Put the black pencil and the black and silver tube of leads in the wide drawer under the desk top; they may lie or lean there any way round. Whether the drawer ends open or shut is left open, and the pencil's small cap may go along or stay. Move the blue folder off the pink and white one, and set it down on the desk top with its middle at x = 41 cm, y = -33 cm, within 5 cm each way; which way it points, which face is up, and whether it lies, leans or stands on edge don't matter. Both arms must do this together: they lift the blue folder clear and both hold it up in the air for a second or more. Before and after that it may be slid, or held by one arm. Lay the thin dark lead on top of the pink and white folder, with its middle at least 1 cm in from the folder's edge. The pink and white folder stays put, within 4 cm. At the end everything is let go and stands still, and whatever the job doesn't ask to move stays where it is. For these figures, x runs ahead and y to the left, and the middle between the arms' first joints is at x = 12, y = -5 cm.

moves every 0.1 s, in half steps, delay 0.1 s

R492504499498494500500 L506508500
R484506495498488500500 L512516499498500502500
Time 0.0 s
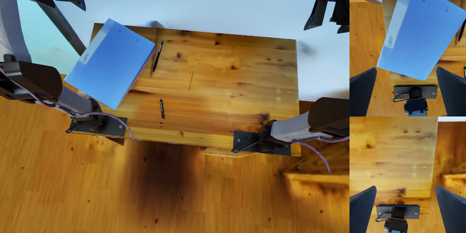C575 R600614344506587548599499489087 L425616364507589545599498489087

R461514491494474500500 L528536498496502502494
R441522486490462501500 L542546495496502504494
R426522479490452501500 L549554489494502506491
R422522475490448501500 L549554487496500506494
R420520473490446501500 L547556489496498506491
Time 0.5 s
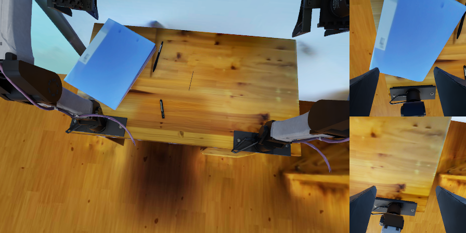C575 R592619343499591542600498507087 L433626364507592539599499484078

R420520473490444499500 L547558489497496508494
R422522475490444499500 L547558491497496508491
R424522473492444499500 L547558491497496508494
R424522471492446499500 L546558491497496508491
R424522469492446497500 L546560493497496508494
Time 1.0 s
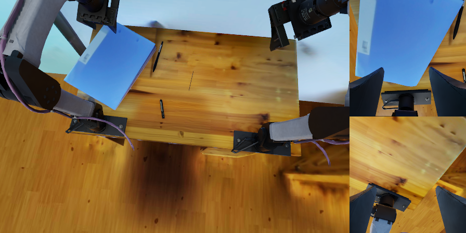C575 R577624339487594531591498542087 L444640363505594535598502480064

R426522467490446497500 L546564493495496508491
R430524465490446495500 L546570495493496509494
R433526462492446495500 L548574495493496509491
R435530462489448493500 L548574495493496509494
R439528458491448491500 L548572495493498511491
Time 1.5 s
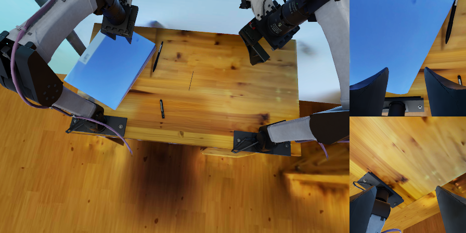C575 R562630333482596519570499571087 L456652362502595531597505478050

R443528456493448490500 L548572495493498511494
R451530451493448488500 L548572493493498511491
R457530449495448486500 L548572493495498510494
R460526445497448488500 L550570493495498510491
R464524442499450488500 L552570493495498510494
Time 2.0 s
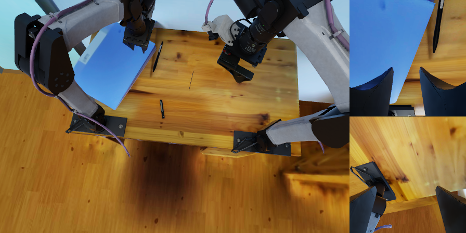C575 R549636323484599506540501591087 L467666361498597526596509475036

R466522442501450488500 L552568493495498510491
R468520442503450490500 L552564497495498510494
R470522442503450490500 L542550501498498506495
R472520442503450490500 L537534510
R472520442505450490500 L525514514506496500500
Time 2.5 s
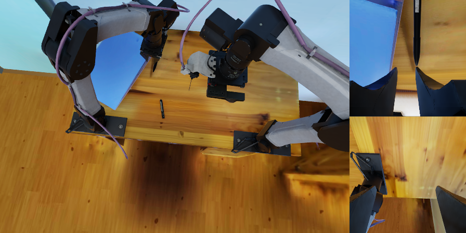C575 R541642310492600499506502600087 L476681358492598519595513473025

R470522442505450490500 L517504513506498502500
R472522442507450489500 L513508513506498502500
R472524444507450489500 L511512513506498500500
R474526444507450487500 L511526513506498500500
R474530444507450487500 L505540508
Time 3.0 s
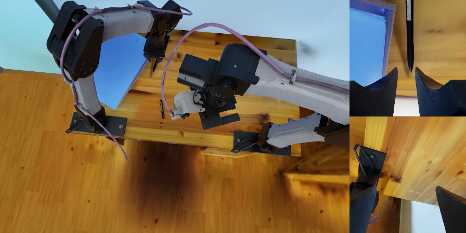C575 R535646296500600499470501595087 L479683359493598520596513474025

R474534444507450487500 L498544500
R476536443509452487500 L491546493498500506500
R482538443509452487500 L494532494
R486540445511450487500 L494522494
R492544446511450487500 L494516496
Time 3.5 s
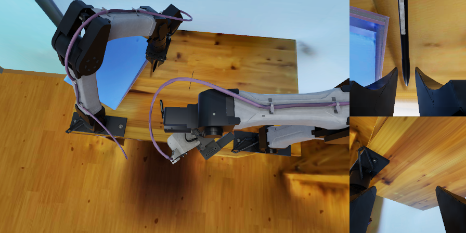C575 R529653283507600505439500580087 L480689360493597521596512474025

R497546448513450489500 L496514496
R505550452513450489500 L496512496
R511550453513450491500 L496512496
R515552457515450491500 L494512496
R517552457516448493500 L496510496
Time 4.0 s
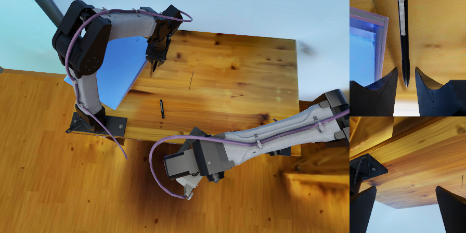C575 R529661272509599513418500557087 L480689360493597521596512474025

R519554459516448493500 L496510496
R521554460518448493500 L496510496
R522554466520450495500 L496510496
R520554473522450497500 L496510496
R515552487524452500500 L494510496
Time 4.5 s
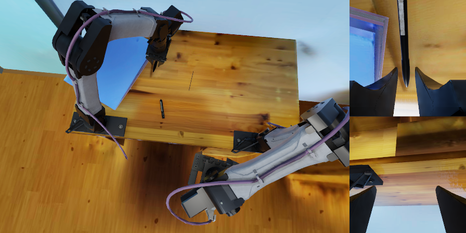C575 R533674260505597526402500521087 L480689360493597522596513474025

R512552499528454502500 L494510496
R511550507532454504500 L496510496
R509550511532454504500 L496510496
R507548512534454506500 L496510496
R505546512534454506500 L496510496
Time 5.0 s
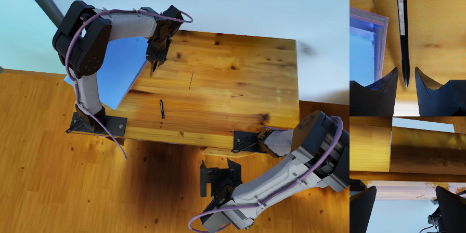C575 R536686258494591540400497491087 L480689360493597522596513474025

R503528512526466506500 L496510496
R501524512522470507500 L494510496
R497524508520470507500 L496510496
R501528508522470505500 L496510496
R501516510518478503500 L496510496
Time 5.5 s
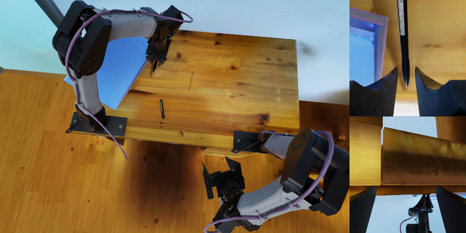C575 R538694258481585549405497469087 L480689360493597522596513474025

R499512508516480503500 L496510496
R498512504514482503500 L496510496
R500514504514480503500 L496510496
R500514506514482503500 L494510496
R500512506514482503500 L496510496
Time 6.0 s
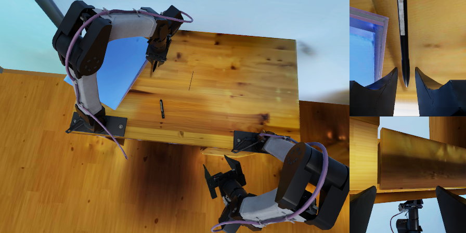C575 R538698258474581553409498459087 L480689360493597522596513474025

R500508506512484503500 L496510496
R500506504510486503500 L494510496
R498504504508490501500 L494510496
R498502504506492502500 L496510496
R498500504506494502500 L496510496
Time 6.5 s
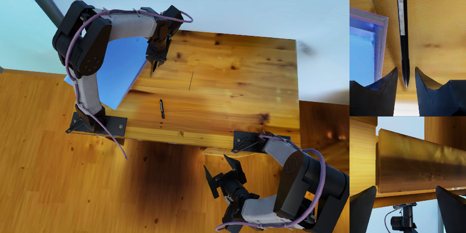C575 R539700258470578555412499453087 L480689360493597522596513474025

R498498504506494502500 L494510496
R498498504506494502500 L494510496
R498498502504494502500 L494510496
R498498504504496500500 L496510496
L496510496
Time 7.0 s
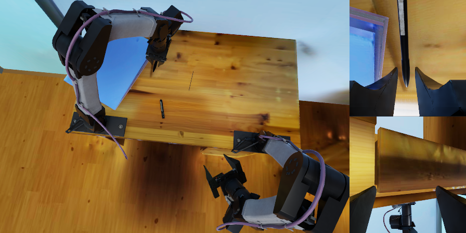C575 R539700259469577555412499452087 L480689360493597522596513474025

L496510496
L496510496
L494510496
L496510496
L496510496
R500510506 L494510496498498502476
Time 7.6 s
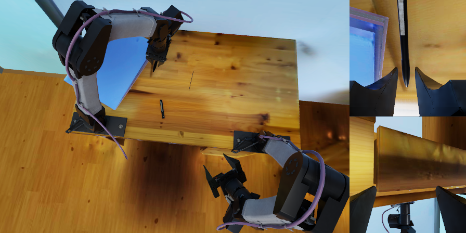C575 R538700259469577556413500451087 L480689360493597522596513474025

R501518510 L494510496498498502476
R502536524 L492510495498498504491
R500550534 L492508495498500502491
R501560546 L492508495498500502491
R501562550 L492508495
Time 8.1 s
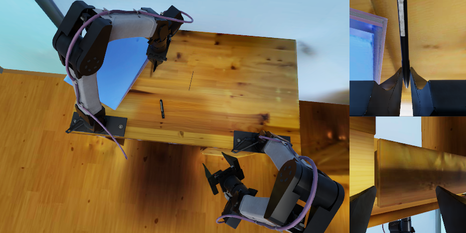C575 R538708262468578554413498451087 L480689360493597523596513474010

R501552548 L492500495
R499542546506498498500 L492492495
R496524536 L492474495
R496510528 L494458496
R495502520 L500446502
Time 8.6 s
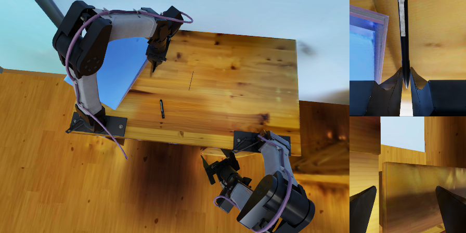C575 R538718270468577554413498451087 L479689359491597521595515474010

R497502518 L513438513506500494491
R497500514 L519434521509500489491
R499500512 L522434525511500487491
R499500510 L522434525511500487491
R499500512 L522432523513500487491
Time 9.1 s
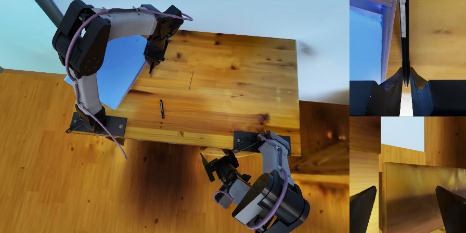C575 R538719272467577554414499449087 L477686357487598517595518473010

R501500514 L522432523513500487491
R501500516 L520432523513500487491
R503498516 L522436523513500487491
R505496516 L520444523513500487491
R505496516 L519448521511500487491
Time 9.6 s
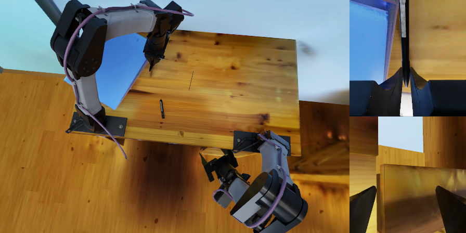C575 R537719272467578553414498449087 L477683357487598517595517473010

R505496516 L517450519511500489491
R505496516 L517450521511500489491
R507496516 L519452521511500487491
R507496516 L515460517511500489491
R507496514 L509476509506500494491
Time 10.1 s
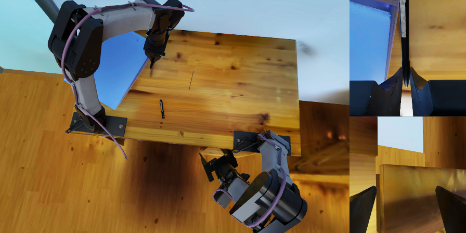C575 R537719272467578553414497450087 L478679359490597520595516474010

R507496514 L502492504
R507496514
R507496514
R507496514
R507496514
R507496514
R507496514
R507496514
R507496514 L502504498
R507496514
R507496514
R505496512 L499500490500504500491
R501496510 L497498480500508500491
R495496508 L491492454498518498491
R488496505 L487486431498526498491
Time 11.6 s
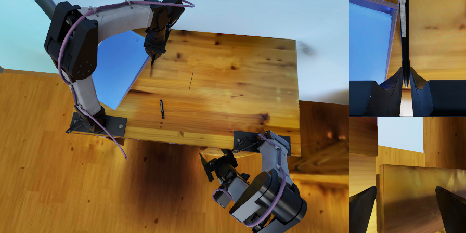C575 R537719272467578553414497450086 L479676359492597522595514473010

R484494505 L486484415500534496491
R480494505 L486488411500538496491
R480498501 L484496409498540498491
R482500495 L482502409498540498491
R483500491 L482506409498540498491
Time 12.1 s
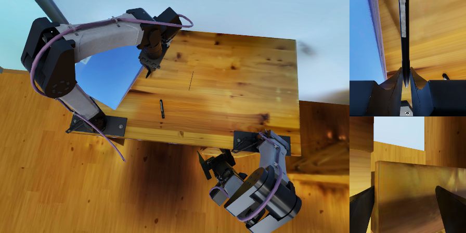C575 R535719274468577556413500450086 L477673342499598522588512453010

R481500489 L482506407498540496491
R473500482 L482506409498538496491
R466500474 L480508409496538498491
R459500461 L480510409496538498491
R455498449498496506500 L476512407496538500491
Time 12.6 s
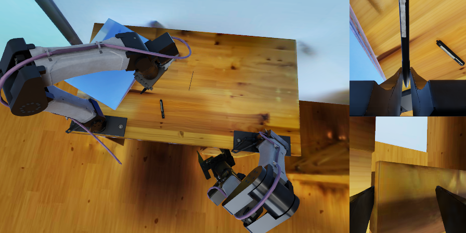C575 R534719274471577556413502451086 L475672326507597521575509434010

R451498425495496508500 L472512408496538500491
R447498399491496513500 L472514410496536502491
R444502373485496519500 L472516410494534502491
R438504354481494523500 L470518410494532502491
R438504344478494524500 L468520412494530502491
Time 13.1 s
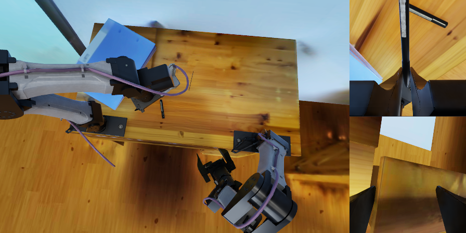C575 R535718270478574564412514454087 L473672306514598516551507414010

R439504370478494524500 L474518442496518502491
R441502368478494524500 L474520442496516502491
R441502360480494523500 L470522434496520502491
R439502342478492524500 L467524420496526502491
R441502362476490524500 L470520448498516504491
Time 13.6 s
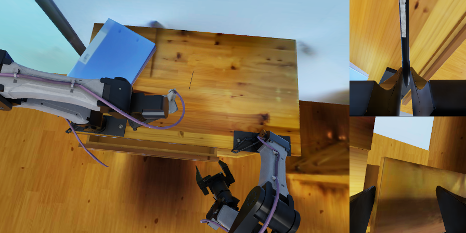C575 R533718257479573566412515456087 L470673291519598510532504405010

R441502360474490524500 L471522450498514504491
R442500355477490522500 L468524440498518504491
R440500344477490522500 L465528426498526504491
R443500359476490524500 L473524454500514502491
R442498357474490524500 L475526454500514504491
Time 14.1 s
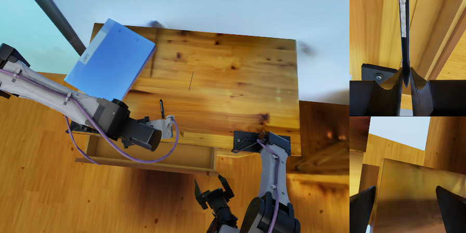C575 R532719243480573566411515456087 L467674277520598504513501401010

R449498363478488524500 L472530446500518504491
R455498363479488521500 L471534432500526504491
R476496381477488522500 L472532438500524504491
R500494402475490522500 L472530446502520504491
R517488427479492519500 L480522465502512504491
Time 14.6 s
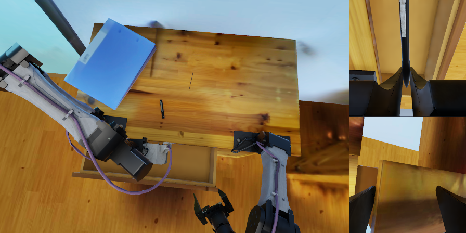C575 R530719230476573564412511453087 L463678263520598498494500400010

R532484442481496513500 L487516481
R527458452479502509500 L495510492
R519430461478506507500 L498506496
R511406457470514504500 L500506498
R509402453464520502500 L500506498
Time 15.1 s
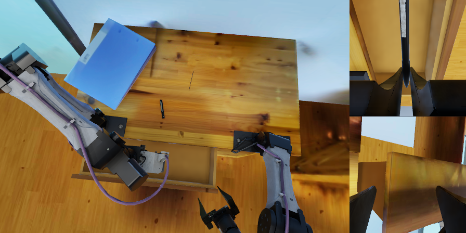C575 R534713227470572562414506450087 L461679260518598498490500401010

R509418459464520498500 L500506498
R512422467462528495500 L498506500
R514422475461532491500 L498506502
R514428473461530493500 L498506504
R514434469461528493500 L498504504
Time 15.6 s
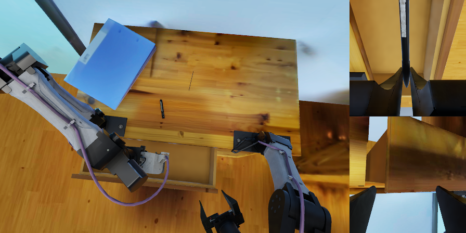C575 R533697226477581555408502460087 L461679259519598498490500400010

R518444471465524492500 L496504504
R516450471468522494500 L496504504
R514456467470518496500 L496504506
R514460467472516496500 L498504506
R512464467474514498500 L498502504
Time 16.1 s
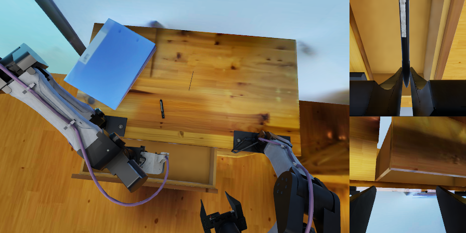C575 R534688227486586548405501470087 L461680259519598498490500400010

R510466465474514498500
R508464465474514498500
R508464463474514500500
R505462462472514500500
R505466458474512502500
